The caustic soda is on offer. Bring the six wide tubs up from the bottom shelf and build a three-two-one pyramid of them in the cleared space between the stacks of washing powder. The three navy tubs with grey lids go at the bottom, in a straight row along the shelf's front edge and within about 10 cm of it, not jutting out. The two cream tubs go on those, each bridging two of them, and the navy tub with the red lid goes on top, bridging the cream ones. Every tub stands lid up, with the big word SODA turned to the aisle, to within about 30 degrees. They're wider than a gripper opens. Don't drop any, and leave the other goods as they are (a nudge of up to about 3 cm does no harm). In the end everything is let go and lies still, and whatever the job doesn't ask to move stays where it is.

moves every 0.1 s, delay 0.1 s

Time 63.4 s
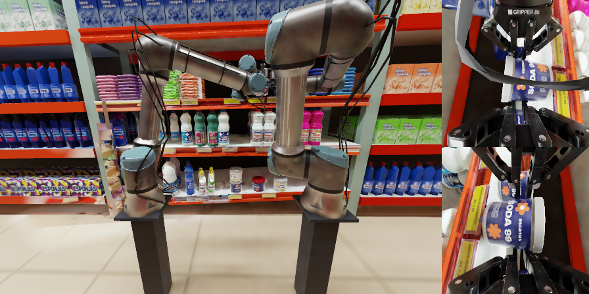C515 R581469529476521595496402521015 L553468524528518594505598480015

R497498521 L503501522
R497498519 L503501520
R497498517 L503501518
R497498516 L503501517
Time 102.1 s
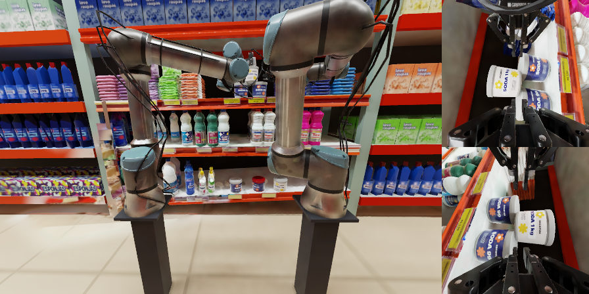C515 R571457525458522588494403522015 L537458516530519594506597478015

R498519484500505500500 L490518488
R498519484500505500500 L490517489
R497520485500504500500 L490518489
R497520486500504500500 L491519490
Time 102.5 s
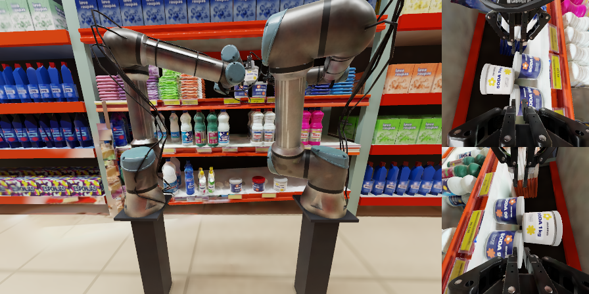C515 R571462521461522590495403522015 L535462513530520593505597478015

R497521487500503500500 L491519491
R497521488500503500500 L491520491500500501500
R496522488500503500500 L491520491
R496521489500503500500 L491520492
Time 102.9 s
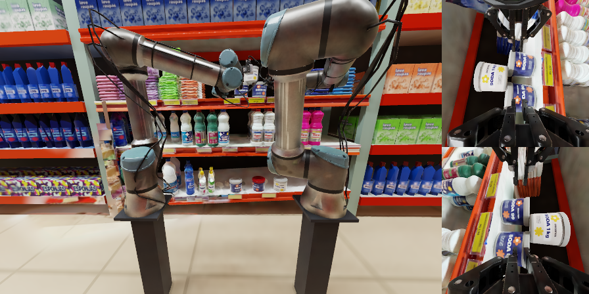C515 R570467518464522591495403522015 L533467511530520593505597478015

R496521489 L492520492
R496522490 L492520493
R496522490500502500500 L492521493
R496523491 L492521494500499500500
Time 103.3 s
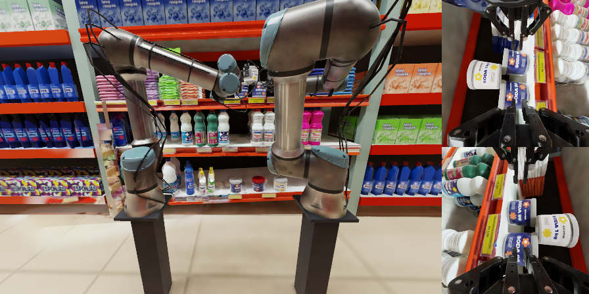C515 R569472516466523591496403523015 L531473509529520593504597478015

R496523491 L492521494
R496522491500502500500 L492520494
R496522492 L493521495
R496522492 L493521495
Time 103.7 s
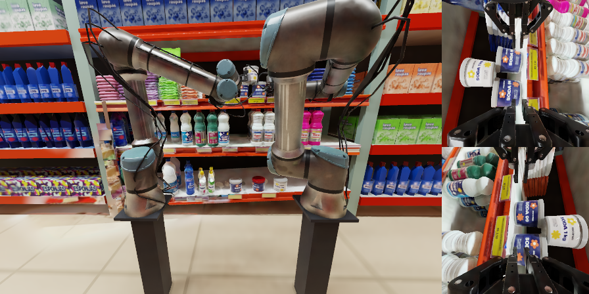C515 R569478514467523592496403523015 L529478508529520594504597478015

R496523493 L493522496500500501500
R496523493 L494522496
R496523493500501501500 L494523496
R496523494 L494523496
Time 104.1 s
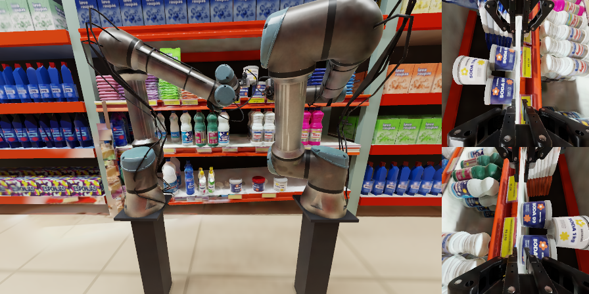C515 R568483512468523592496403523015 L527483507529520594503597478015

R496523494 L495523497
R496524495 L495523497
R495524496 L495523498500499500500
R495525496 L495523498
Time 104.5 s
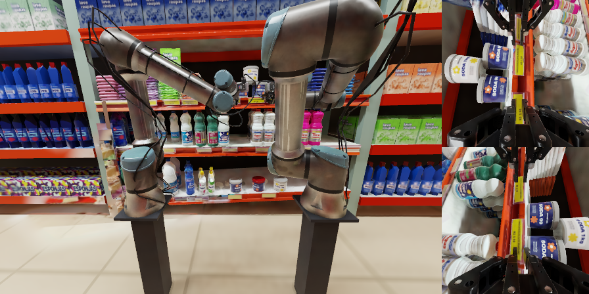C515 R567488511468523592497403523015 L526489506528521594503597478015

R495525497 L495524499
R496525497 L495524499
R496525497 L495524499
R496523497 L495523499
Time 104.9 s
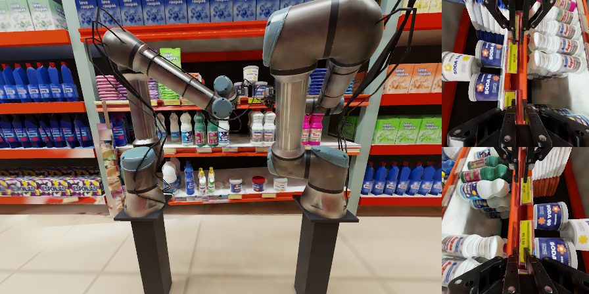C515 R566494510468523592497403523015 L525495506528521594503597478015

R496523497501501501500 L496523499
R496524498 L496523500
R496524498 L496523500500500501500
R495525498 L496524500
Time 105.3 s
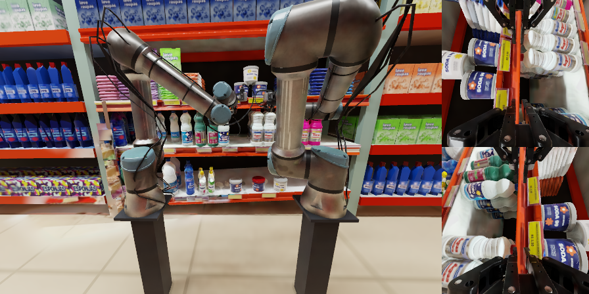C515 R565500510469522592498403523015 L524500506528521594503597478015

R495525498 L496524501
R495525499 L496524501
R495525499 L496524501
R496523499 L496523501
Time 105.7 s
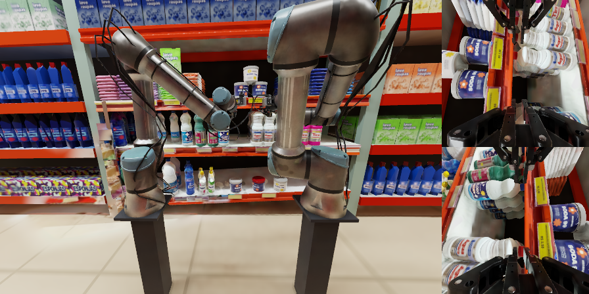C515 R564506510469522593498403522015 L523506506528521594502597478015

R496523499 L496523501
R496523499 L496523501
R496524499 L496523501
R496524499 L496524502
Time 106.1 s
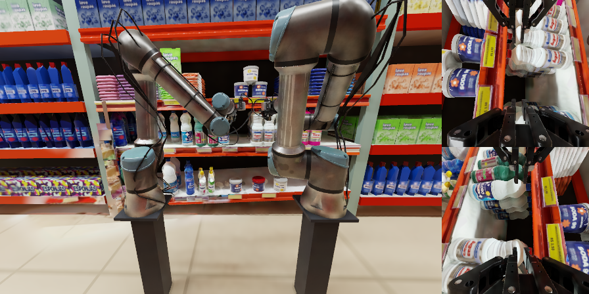C515 R563511510469522593498403522015 L522512506528521594502597478015

R496525500 L496524502
R496525500 L496524502
R495525500 L496524502
R496524499 L497523502
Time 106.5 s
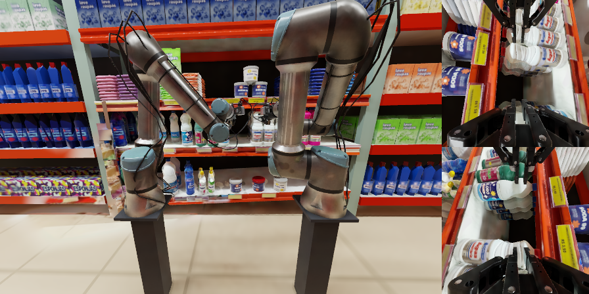C515 R562517510469522593498403522015 L521518506528521594502597478015

R495523499 L497523502
R496523499 L497523502
R496524500 L497524502
R496524500 L496524501500499501500
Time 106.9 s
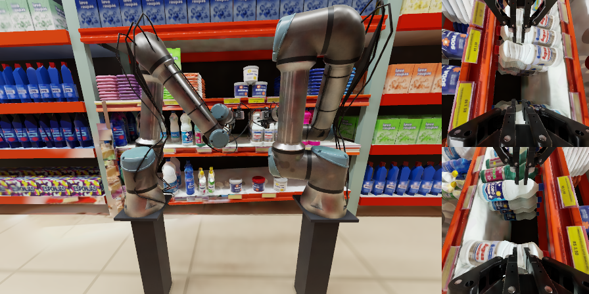C515 R561523510469522593498403522015 L520523507528521594502597478015

R496525500 L496524501
R496525500 L496524501
R496525500 L496524502
R496523500 L496523502
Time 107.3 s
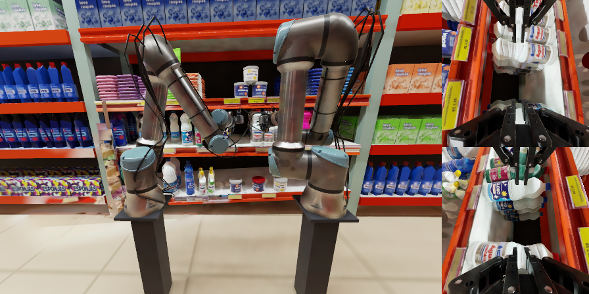C515 R560529510469522593498403522015 L519529507527521594501597478015

R496523500500500501500 L497523502
R496523500 L497524502
R496524500 L497524502
R495524500 L497524502
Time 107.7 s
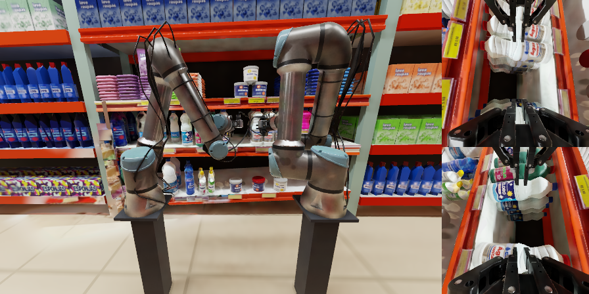C515 R559535510469522593498403522015 L519535508527521594501597478015

R495524500 L496524502
R495524500 L496524502
R496524499 L496524502
R496523499 L497523502
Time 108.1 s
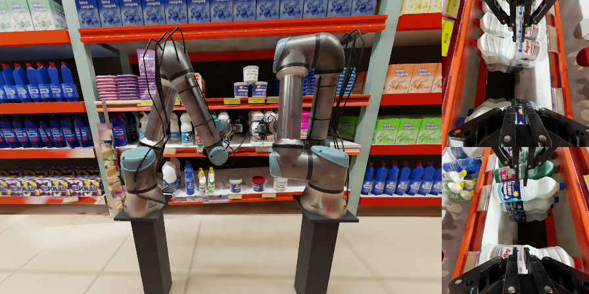C515 R558541510469521593499403522015 L518541508527521594501597478015

R496524499 L497523502
R496524500 L497524502
R496524500 L497524501
R496524500 L497524501
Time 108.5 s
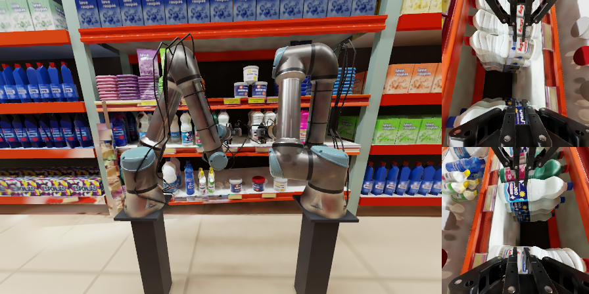C515 R557546510469522592499403522015 L517546509527521594501597478015

R496524500 L497524501
R496524500 L497524502
R496524500 L497525502
R497523500 L497524502500500501500
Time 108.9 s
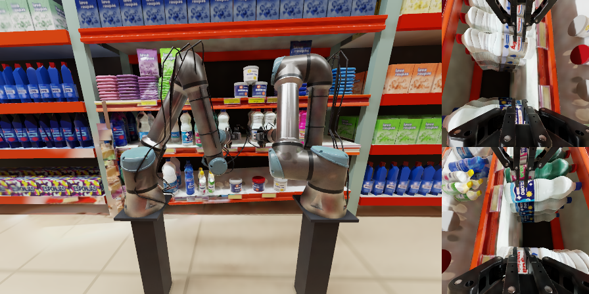C515 R557552510469522592499403522015 L516552509527521594501597478015

R497523500 L497523502
R497523500500500501500 L497523502
R496523500 L497523502
R496524500 L497524502
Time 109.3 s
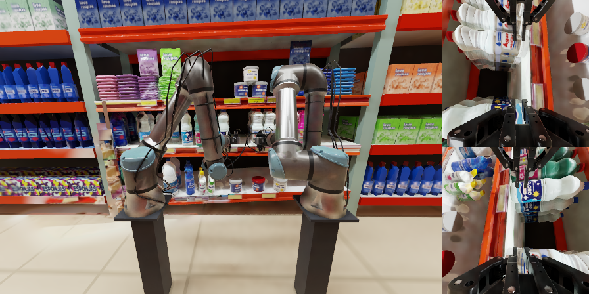C515 R556558510469522592499403522015 L515558509526521594500597478015

R496524500 L497524502
R496524500 L497524502
R496524500 L498524502
R496523500 L498523502
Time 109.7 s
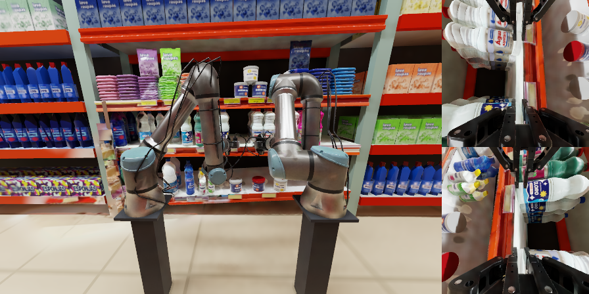C515 R555564510468522592500403523015 L514564510526522594500597478015

R496523501 L498523502
R496523501 L498523502
R497523501 L498524502
R497524500 L497524502
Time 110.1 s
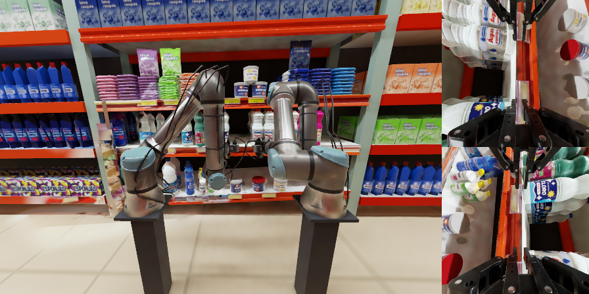C515 R554570510468522592500403523015 L514569510526522594500597478015

R497524500 L497524502
R496524500500501501500 L497524502
R496524500 L498525502500500501500
R496523500 L498523502
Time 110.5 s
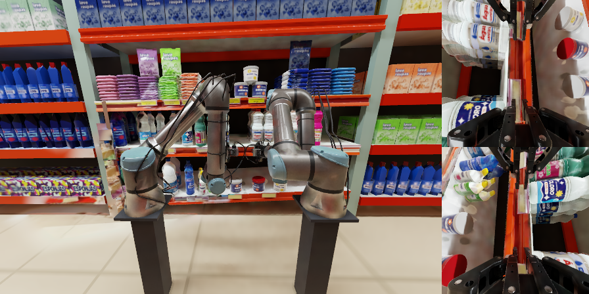C515 R553575511469521592500403523015 L513575511526522594500597478015

R496523501 L498524502
R496523501 L498523503
R496524501 L498524503
R496524501 L498524503
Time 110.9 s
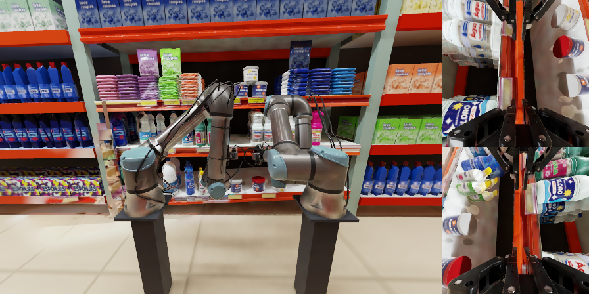C515 R552581511469521593501403523015 L512581511526522594499597478015

R496524501 L498524503
R496524501 L498524503
R496524501 L498524503
R496523501 L498523503
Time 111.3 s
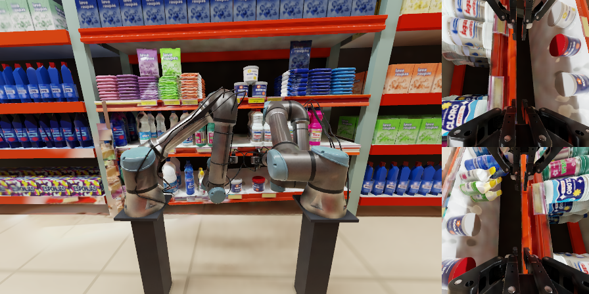C515 R551587511469521593501403523015 L512587512526522594499597478015

R496523501501500501500 L498523503
R496523501 L498524504501500501500
R496523501 L498524504
R496524502 L498524504
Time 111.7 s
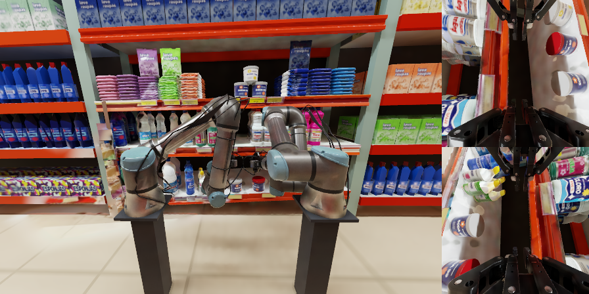C515 R550593511469521593501403522015 L511592513526522594499597478015

R496524502 L498524504
R496524502 L498524504
R496524502 L498525504
R496523502 L498524504
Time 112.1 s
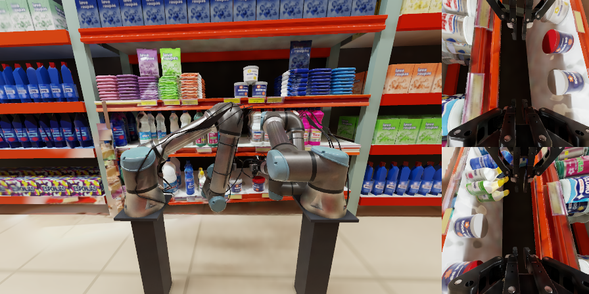C515 R549599512469521593501402522015 L511598514526521594498598478015

R496523502 L498524504
R496523502 L498523504
R496523502 L499523505
R496523503501501501500 L499524505
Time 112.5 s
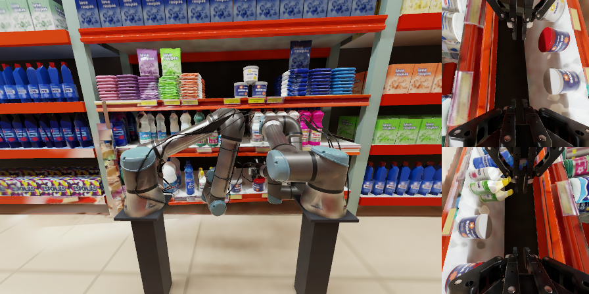C515 R549604512469521593501402522015 L510604515526521594498598478015

R495524503 L499524505
R495524503 L499524505500499501500
R495524503 L498524505
R496523503 L498523505
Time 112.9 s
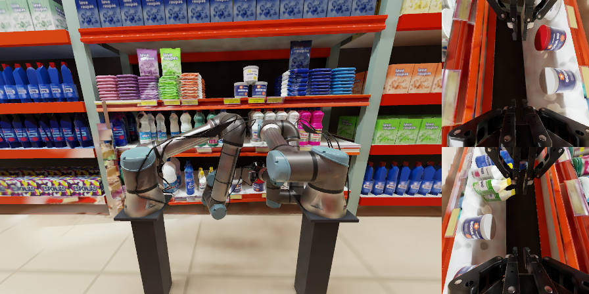C515 R547610513469520593502402522015 L510610516526521594498598478015

R496523503 L498523505
R496523503 L498523505
R496523503 L499524506
R495523503 L499524506
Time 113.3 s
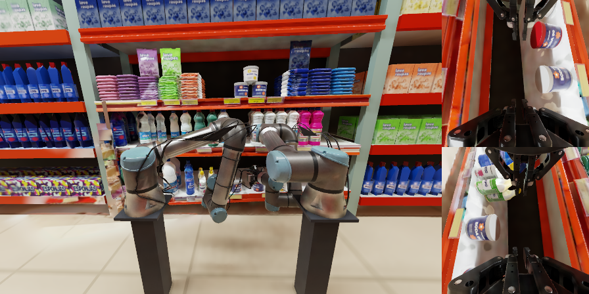C515 R546616514470520593502402521015 L509615517525522594497598478015

R495524504 L499524506
R495524504 L499524506
R495524504 L499524506
R496523504 L499523505
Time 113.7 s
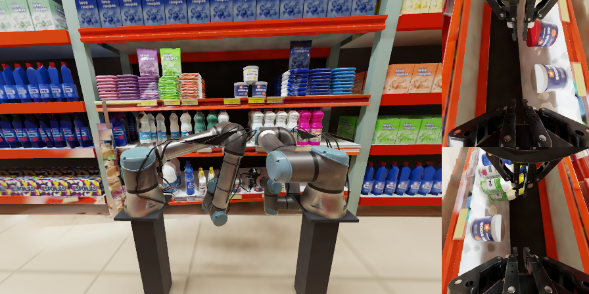C515 R545621515470520593502402521015 L509621518525522594497598478015

R496523504 L499523506
R496523504500501501500 L499523506501500501500
R496524504 L499524506
R495524504 L499524506
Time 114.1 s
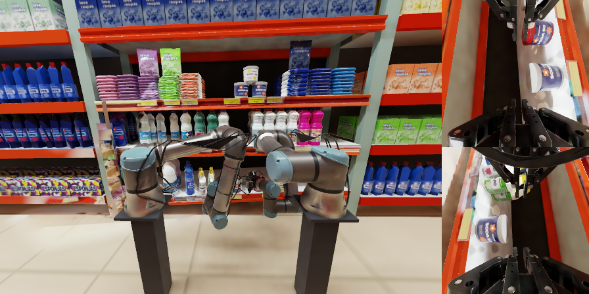C515 R544627515470519593502402521015 L508627520525522594497598479015

R495524504 L499524506
R495524504 L499524506
R495524504 L499524506
R496523504 L499523506
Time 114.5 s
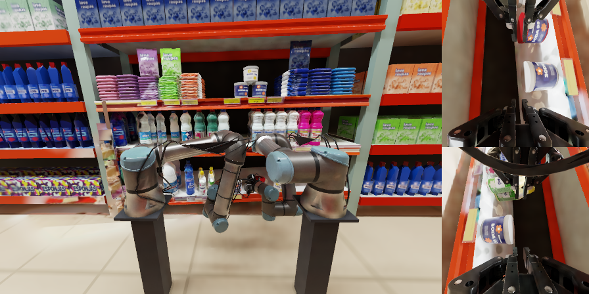C515 R543633516470519593503402521015 L508632521525521595496598479015

R496523504 L499523506
R496523504 L499522506
R496522504 L499521506
R496520504 L499520505
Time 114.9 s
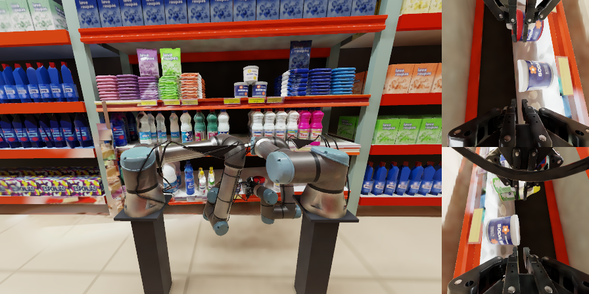C515 R542638517470519593503402521015 L507638522525521595496598479015

R496519504501500501500 L499518505500499501500
R497517503 L499517505
R497515503 L500516504
R497514503 L500514504
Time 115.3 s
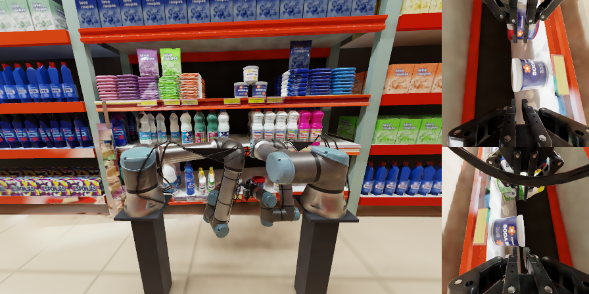C515 R541643518470519594503402521015 L507642523524521595496598479015

R498512502 L500513504
R498511502 L500511503
R498510502 L500510503
R498509502 L500509503
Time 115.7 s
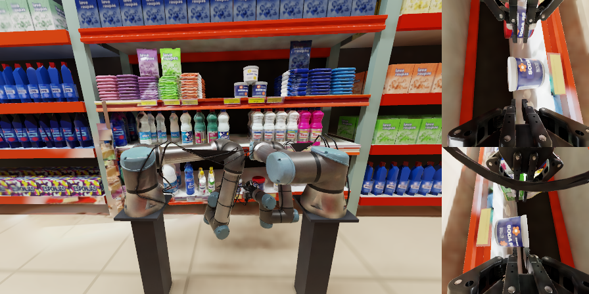C515 R541646519470518594504402520015 L507646524524521595496598479015

R498508502 L500508503
R499508501 L500508502
R499507501 L500507502
R499505501 L500506501
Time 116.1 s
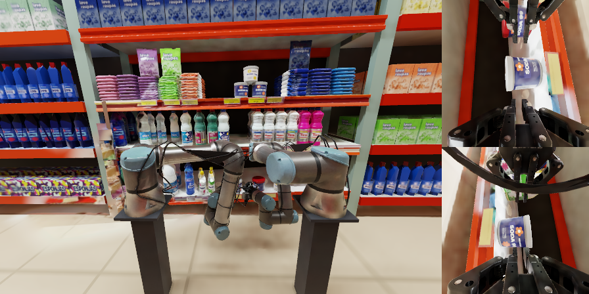C515 R540648519470518594504402520015 L507648525524521595496598479015

R499505501 L500505501
R499504501 L500505501
R499504501 L500504502
R499504501 L501504502
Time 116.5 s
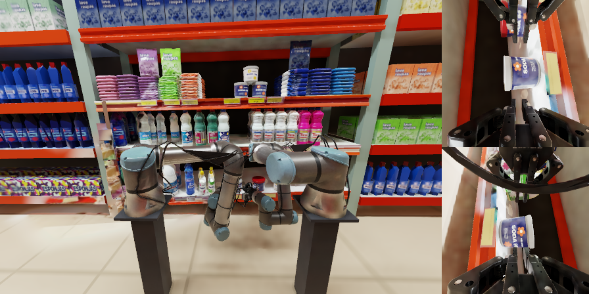C515 R540649520470518594504402520015 L507649525524521595496598479015

R499504501 L501504502
R499504501 L501504501
R499504501 L500504501
R499504501 L500505501
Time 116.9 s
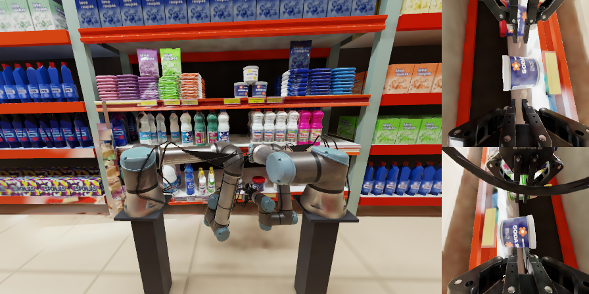C515 R540650520470518594504402520015 L507650525524521595496598479015

R499504501 L500505501
R499504500 L500505501
R499504500 L500504501
R499504500 L501504501
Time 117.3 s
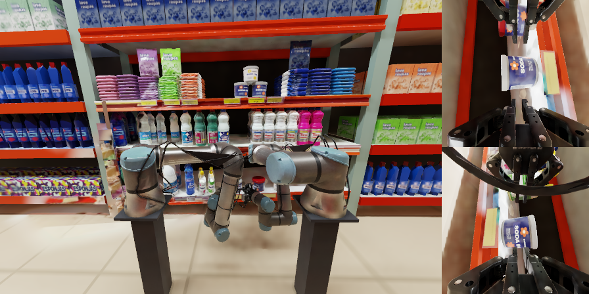C515 R540651520470518594504402520015 L506651526524521595496598479015

R500503500 L501503501
L501502501
hold
hold
